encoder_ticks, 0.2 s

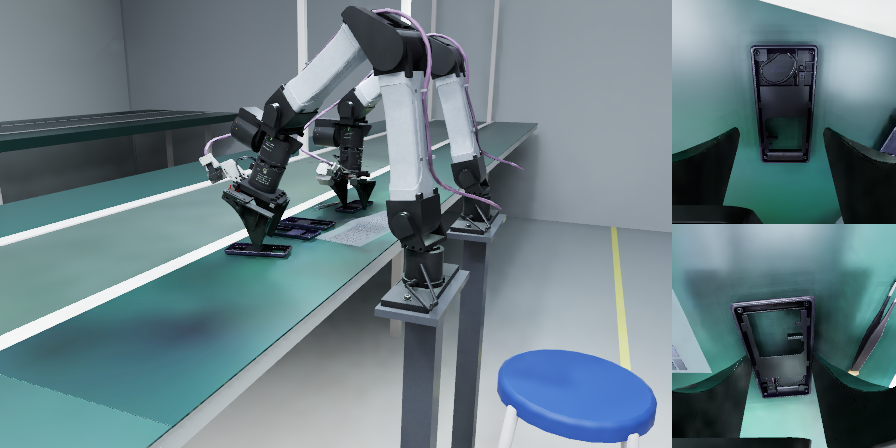R joints -2 106 66 -49 -8 -83, 319 -252 16, 3 13 -99, 99 -14 1, 56. L joints -12 98 60 -30 -10 -23, 342 170 39, 39 9 -92, 22 -98 0, 79. Camera -227 1099 348, 39 -88 -26, -91 -40 0
2028,3250,2797,1492,1961,1098,56,1908,3165,2731,1704,1937,1782,79

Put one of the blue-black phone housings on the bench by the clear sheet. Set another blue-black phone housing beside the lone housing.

2029,3238,2804,1481,1959,1098,69,1908,3165,2731,1704,1937,1782,80
